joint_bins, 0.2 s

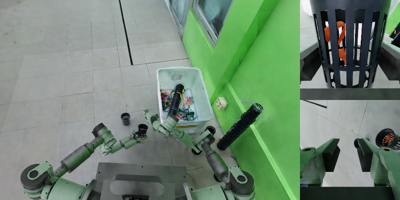R joints 153 -93 -118 -102 17 107 120, 508 -7 404, 66 30 -69, -60 -36 -72, 29. L joints 13 112 110 -75 14 86 142, 498 13 115, 59 -77 -24, -72 -64 27, 65. Camera -100 -26 1482, 56 0 -83, 4 -100 3

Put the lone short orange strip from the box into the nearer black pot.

128 128 128 128 128 128 128 103 141 115 121 161 148 110 154 216
